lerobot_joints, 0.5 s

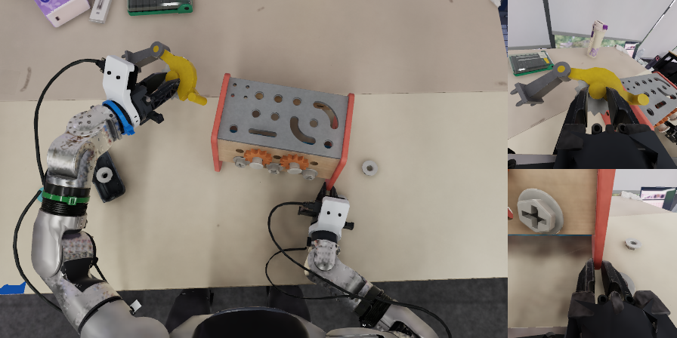R joints -3 -46 42 -22 43 -3 -58, 282 -170 22, 93 -19 -32, -20 -98 0, 11. L joints -63 55 -26 23 -72 43 -21, 440 128 195, 71 -61 -34, -54 -79 28, 26. Camera 103 -6 847, 26 -1 -97, -2 -100 1
{"right_j1.pos": -3.2, "right_j2.pos": -46.3, "right_j3.pos": 42.4, "right_j4.pos": -22.1, "right_j5.pos": 42.8, "right_j6.pos": -2.7, "right_j7.pos": -58.3, "right_grip.pos": 13, "left_j1.pos": -63.2, "left_j2.pos": 54.7, "left_j3.pos": -26.3, "left_j4.pos": 22.5, "left_j5.pos": -71.6, "left_j6.pos": 43.1, "left_j7.pos": -20.5, "left_grip.pos": 32}

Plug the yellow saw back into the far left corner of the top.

{"right_j1.pos": -3.2, "right_j2.pos": -46.3, "right_j3.pos": 42.4, "right_j4.pos": -22.1, "right_j5.pos": 42.8, "right_j6.pos": -2.7, "right_j7.pos": -58.3, "right_grip.pos": 0, "left_j1.pos": -64.7, "left_j2.pos": 49.7, "left_j3.pos": -20.7, "left_j4.pos": 31.5, "left_j5.pos": -80.2, "left_j6.pos": 42.3, "left_j7.pos": -32.8, "left_grip.pos": 0}
